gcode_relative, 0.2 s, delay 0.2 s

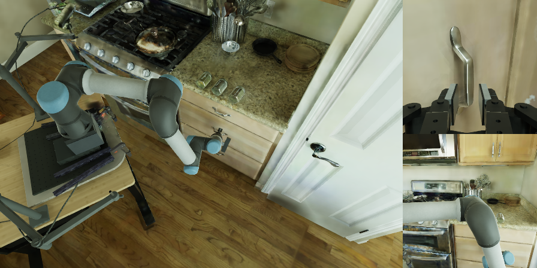R 700 -148 -293, 45 56 -70, -63 -36 -69, 20. Camera 230 -829 1017, 24 48 -84, 88 -47 -1

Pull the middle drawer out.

G91 G1 X1.9 Y2.9 Z-3.7 A0.0 B0.0 C0.0 S20.5
